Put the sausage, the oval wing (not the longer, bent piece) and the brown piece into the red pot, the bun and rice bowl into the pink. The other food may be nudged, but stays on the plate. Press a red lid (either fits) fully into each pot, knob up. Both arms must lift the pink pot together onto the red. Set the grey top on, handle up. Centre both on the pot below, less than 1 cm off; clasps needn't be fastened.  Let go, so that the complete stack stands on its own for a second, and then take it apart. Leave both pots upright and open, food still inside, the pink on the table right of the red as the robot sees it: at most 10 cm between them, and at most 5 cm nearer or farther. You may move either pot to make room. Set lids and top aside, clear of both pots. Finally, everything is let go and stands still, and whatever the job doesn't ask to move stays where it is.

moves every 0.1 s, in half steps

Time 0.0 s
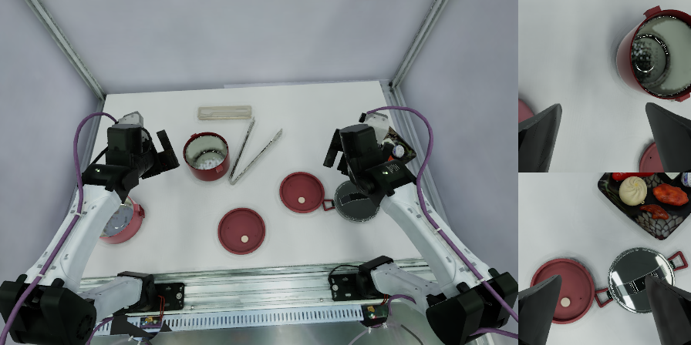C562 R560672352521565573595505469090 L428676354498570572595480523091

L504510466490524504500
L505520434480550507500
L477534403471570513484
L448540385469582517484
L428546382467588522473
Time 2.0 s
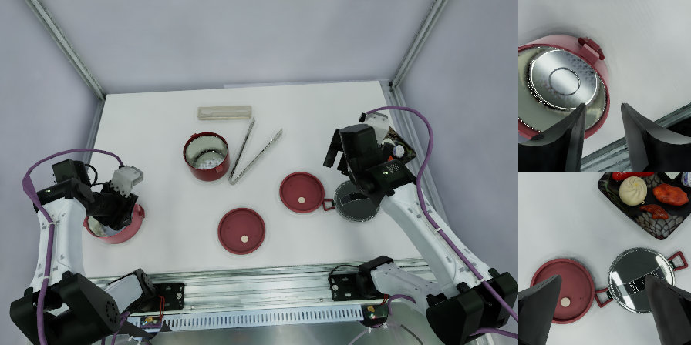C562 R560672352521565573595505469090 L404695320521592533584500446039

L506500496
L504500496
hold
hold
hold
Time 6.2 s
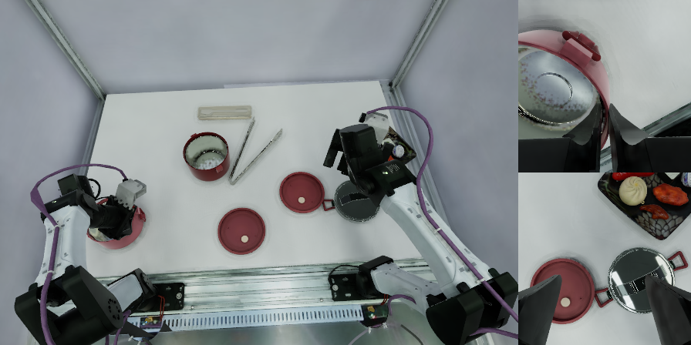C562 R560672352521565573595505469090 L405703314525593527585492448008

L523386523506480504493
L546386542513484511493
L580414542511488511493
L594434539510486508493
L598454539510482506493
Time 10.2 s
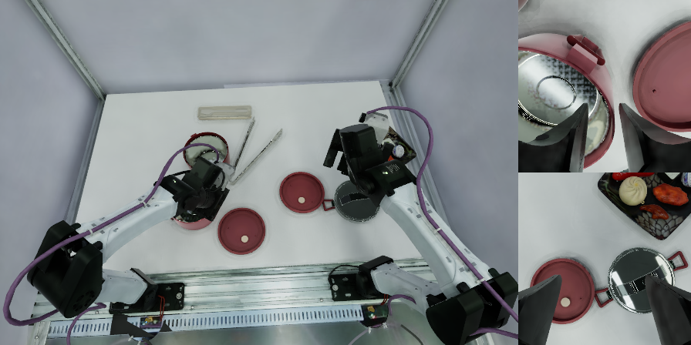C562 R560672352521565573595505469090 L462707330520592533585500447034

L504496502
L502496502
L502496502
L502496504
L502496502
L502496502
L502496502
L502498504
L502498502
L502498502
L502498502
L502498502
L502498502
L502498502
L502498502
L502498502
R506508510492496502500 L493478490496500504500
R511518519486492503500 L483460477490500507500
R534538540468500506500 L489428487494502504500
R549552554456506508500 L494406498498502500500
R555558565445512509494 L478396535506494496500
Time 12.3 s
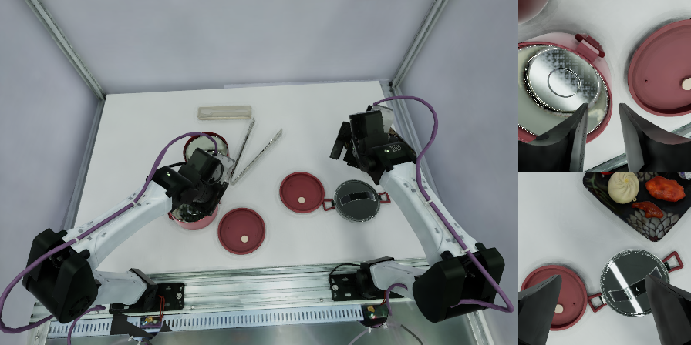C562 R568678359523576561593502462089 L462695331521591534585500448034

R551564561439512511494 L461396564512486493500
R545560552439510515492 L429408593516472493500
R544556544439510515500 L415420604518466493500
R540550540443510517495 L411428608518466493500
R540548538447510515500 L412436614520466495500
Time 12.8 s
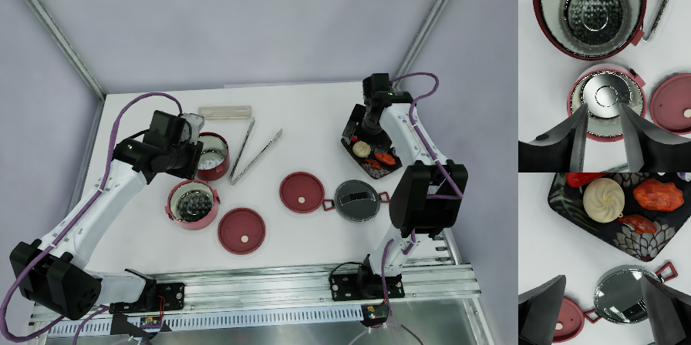C562 R579690376522593529587495451080 L449675351518583553595500469034

R536544538455510514500 L414440616518468495500
R532542536461508512500 L416442618520468497500
R526538533471504511500 L422442616520472497500
R522538531480502509500 L428446611518476499500
R515534513484500507500 L439456601516482499500
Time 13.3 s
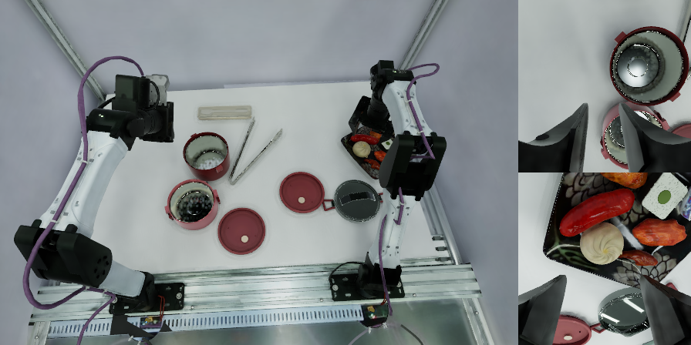C562 R587699389518597514584492446079 L433662372508575566599499489034

R508530500486500505500 L445464593514486501500
R500518490488498505500 L457488568508492500500
R497508488492496504500 L465504550
R496502490494496504500 L479512529
R496500490494496504500 L489508521
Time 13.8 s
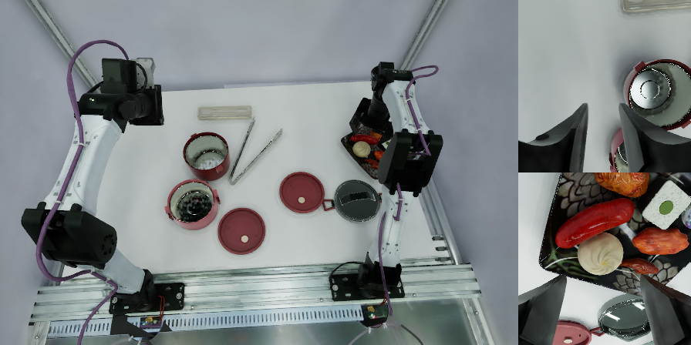C562 R588702389517598511584491446079 L426660381503572569600499496034

R496500490494498502500 L495502518
R496500490494498502500 L497500518
R496502490 L497502518
R498504492 L495502518
R498504496 L495502516
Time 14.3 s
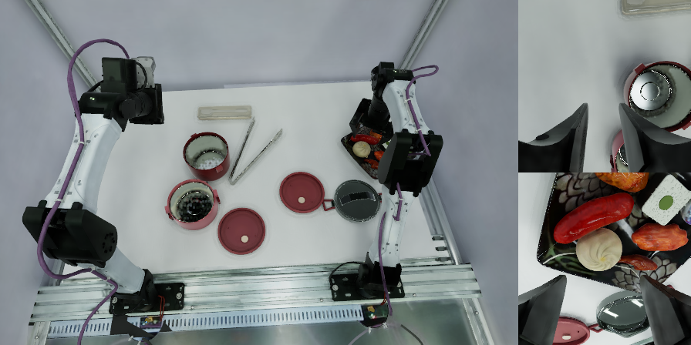C562 R588701388517598509584491447079 L426660382504572569600499495034

R500504498 L496502510
L498500504
hold
hold
hold
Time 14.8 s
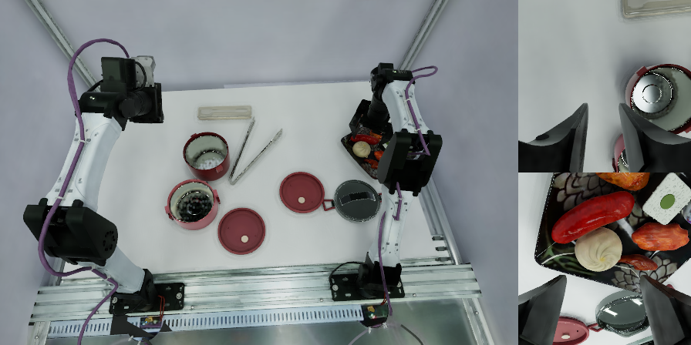C562 R588702388516598508584490447079 L426660384504571570600500494034

hold
R503504520514500497500
R508510540526500493500
R506522532529500489500
R507514522533500486500
R506498510533500486500
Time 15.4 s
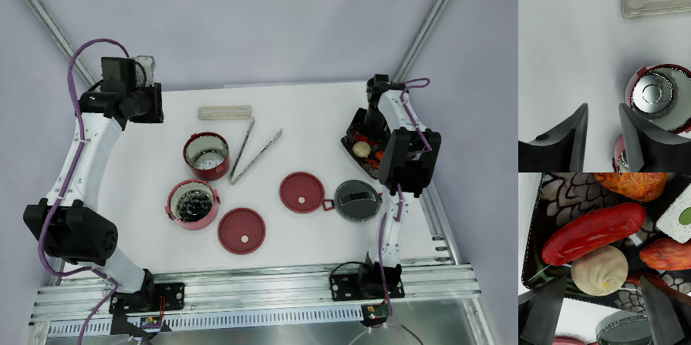C562 R588712387517598509584490447079 L426660384504571570600500494034

R502490508533500486500
R501492514527498487500
R499504514519498489500
R499502516514498491500
R499500512512500491500
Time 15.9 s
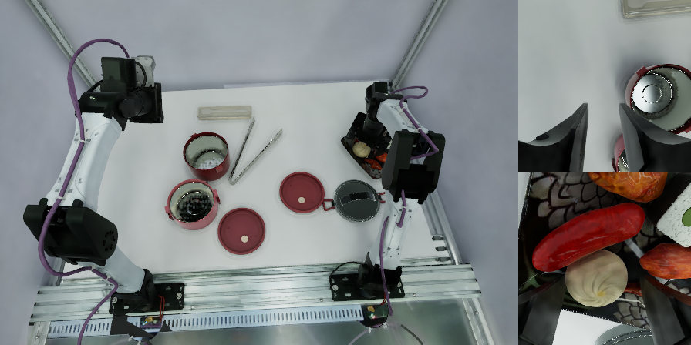C562 R589715387520596517584492446079 L426660384504571570600500494034

R498496504508500492500
R496494500506500494500
R494494496504498494500
R494492496
R494492494
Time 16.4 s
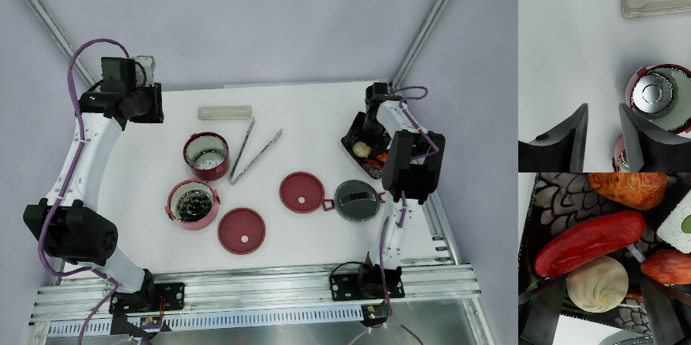C562 R589716387521596520584492446079 L426660384504571570600500494034

R494492494
R494492494
R494492496
R496494496
R498496498
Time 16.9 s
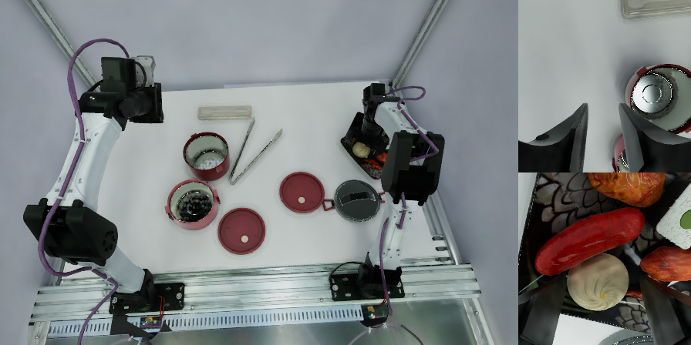C562 R588715387524595521584491447079 L426660384504571570600500494034

R500496498
hold
hold
hold
hold
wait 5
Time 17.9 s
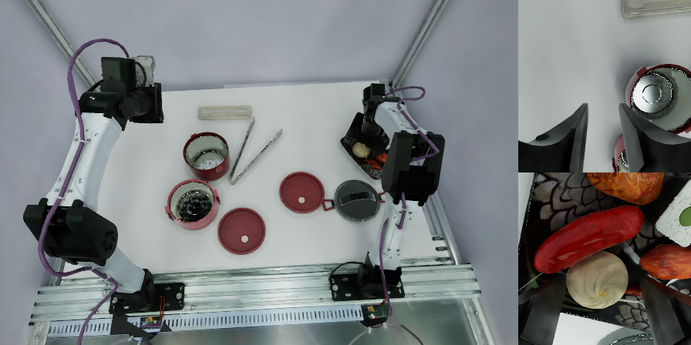C562 R588715386523595520584490447079 L426660384504571570600500494034

hold
R500498504
hold
R500498504
R500498504
R500498504500500500460
R500498504500500500460
R500498504500502500460
R502498506502502500460
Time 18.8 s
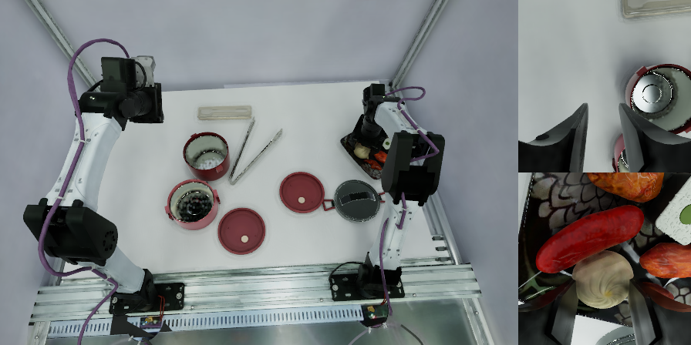C562 R588715386523595520584490447050 L426660384504572570600500494034

R502498506502500500460
R502498506502500500460
R502498506
R502500504
hold
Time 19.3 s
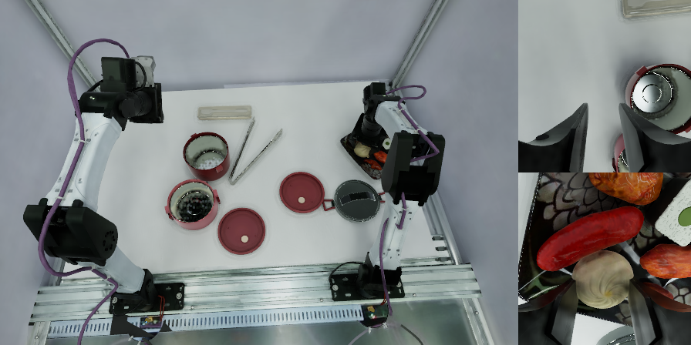C562 R588714387523595521584491447050 L426660383504572570600500494034

R500504500
R500504500
R500504500
R500504500
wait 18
R501482486494502500490 L486488501500494500500
R499462474488502501490 L470476501500492500500
R497436480492502502490 L442476503502484500500
R497418488496504500490 L419476510506478500500
R477416487502504500490 L430500507502482500500
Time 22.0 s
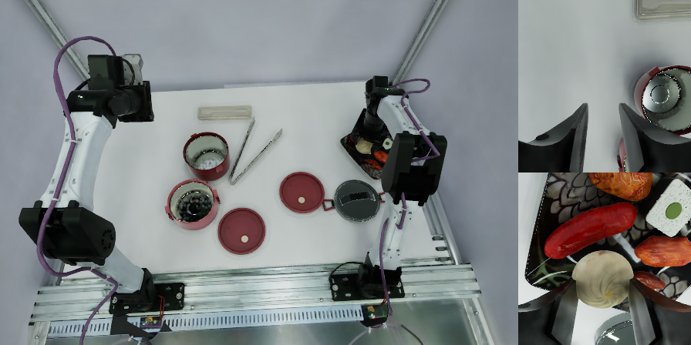C562 R588708387523595520584491447050 L418658383499572570600500501034

R459418482504504498490 L452516500498488500500
R421424470506498498490 L480514501500494500500
R392418467510492496490 L496514502
R362420455514484495490 L498502506
R349432436512480493490 L498494508
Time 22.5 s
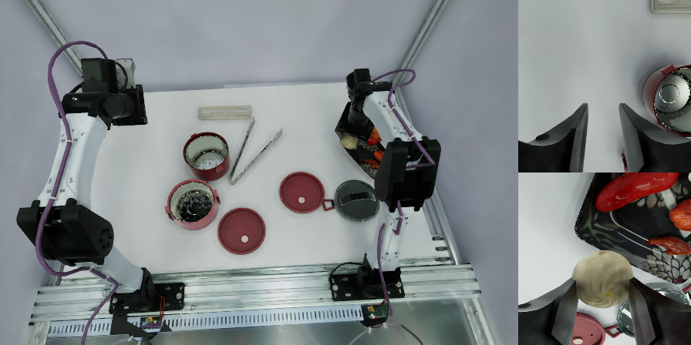C562 R569698384520594526588494452050 L414661382497574568600500504034

R347446426510476491490 L498492508
R349452428512474491490 L498492508
R355456431514474491490 L498494508
R359456433516476491490 L498498506
R359454437518474491490 L498500504
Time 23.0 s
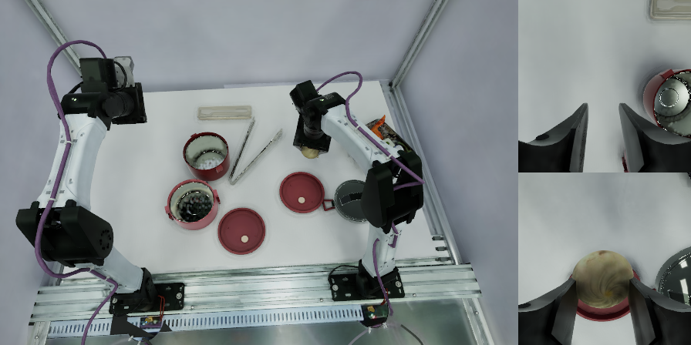C562 R535692372515592536596495474050 L414660383497572570600500505034

R361452439520474493490
R361450443520474493490
R360442449522474495490
R360444453522474495490
R362462451518472493490
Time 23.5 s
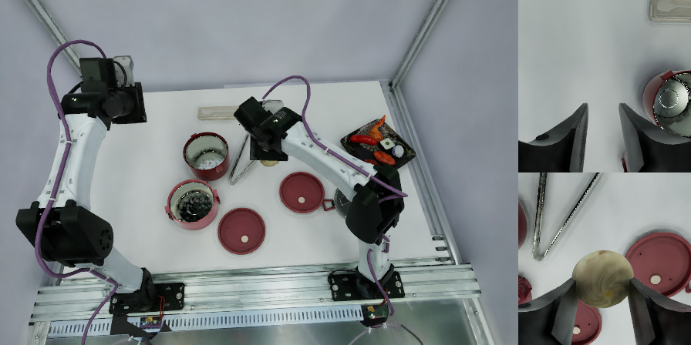C562 R502682360502587550600499498050 L414659383496571570600500505034

R356478453516472493490
R350482459518472495490
R335476466526472505490
R327472469531472514490
R338494462529472515490
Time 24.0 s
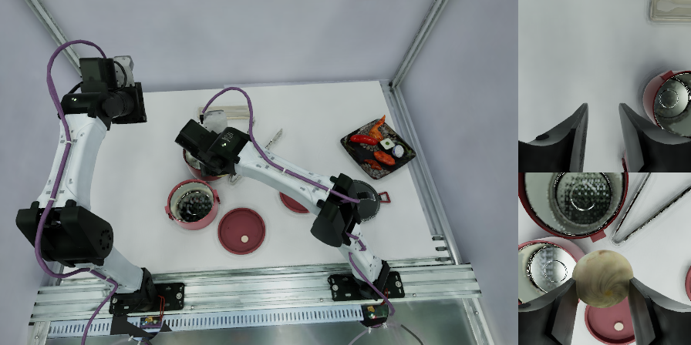C562 R467679351484580558598504521050 L414659383496571570600500505034

R344510460529474517490
R376550464522480509490
R397576473516486503490
R434588491510494496490
R464588504508500492490
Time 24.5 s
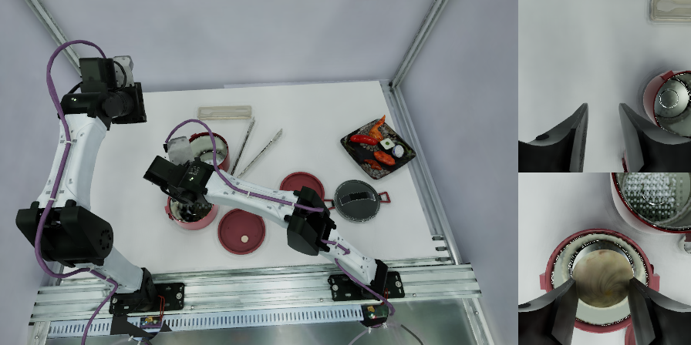C562 R446694341474577558594506534050 L413659383496571570600500505034

R481576515508502492490
R487568517508504494490
R493570512506504492490
R502576508504504490490
R510568504505504488490
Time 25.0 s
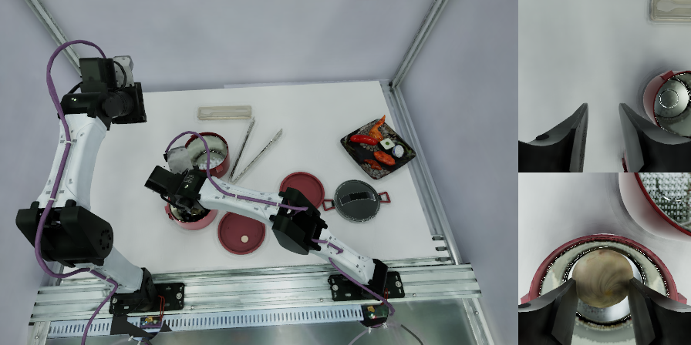C562 R444706342477578558594503534050 L413659383496571570600500505034

R514554503504504490490
R508530504506502494522
R506516506508502496522
R504506506508502498521
R504504506508502496500
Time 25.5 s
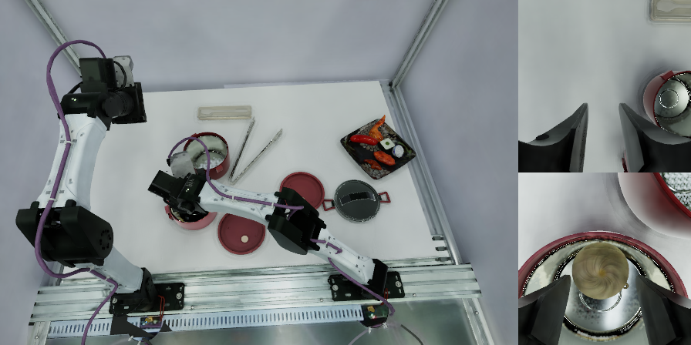C562 R445712342478579557594502534070 L413659383496571570600500505034

R506502504508502496500
R506500506508502496500
R506500504506502496500
hold
hold
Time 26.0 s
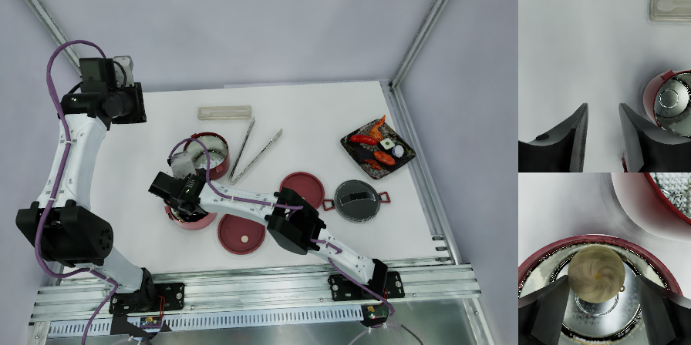C562 R445712343480578560594500533070 L413659383496571570600500505034

hold
hold
hold
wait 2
R508476496498500496500
R516454493496498492500
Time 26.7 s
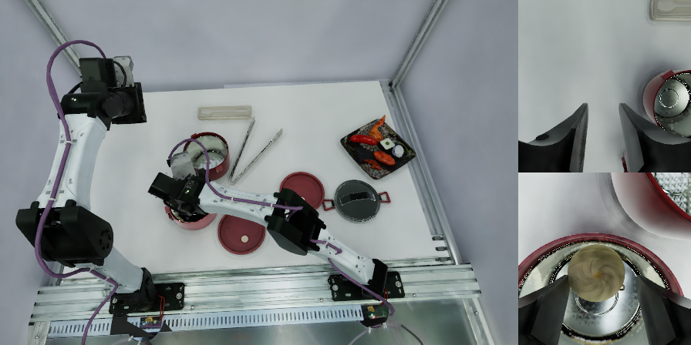C562 R446711343481578560594498533070 L413660383496572570600500505034

R512414495500498498500
R502382498504496506500
R510376504504498510500
R522368509505498512500
R565380523504504510500
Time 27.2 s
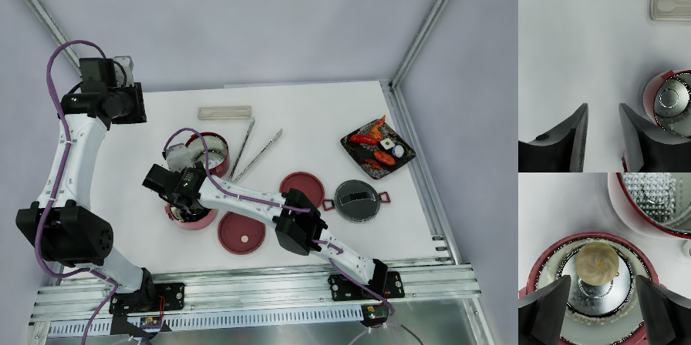C562 R446699343479577561594498534070 L413660383496572570600500505034

R602394539502510508500
R646426547498516502500
R659452556498520502500
R666474552498522502500
R662482544498520502500
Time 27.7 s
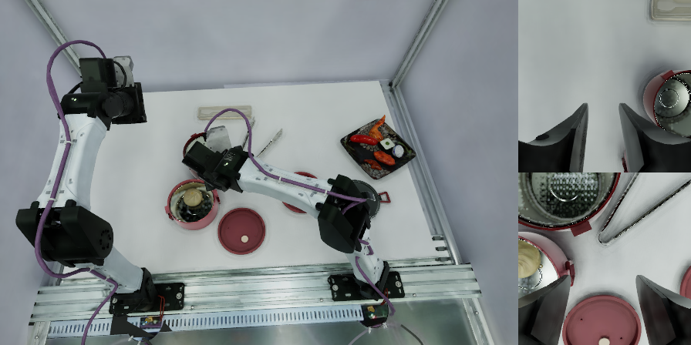C562 R478691350492579561597492522070 L413660383496572570600500505034

R656482544498520504495
R654478546500520506495
R654480548500520508494
R656484546500520506500
R656486544498520506500
